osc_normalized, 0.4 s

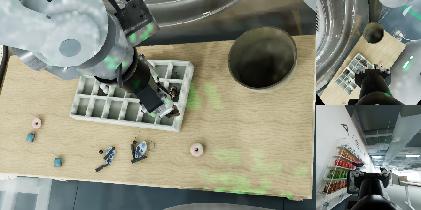R -10 -888 925, 28 -86 44, -96 -25 11, 98. L 357 128 287, 1 0 -100, -79 -61 -1, 32. Camera 151 -185 933, 27 45 -85, 16 -89 -42

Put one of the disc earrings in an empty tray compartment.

[0.000, 0.000, 0.000, 0.000, 0.000, 0.000, -1.00, -0.161, -0.086, -0.061, 0.000, -0.001, 0.001, 0.33]
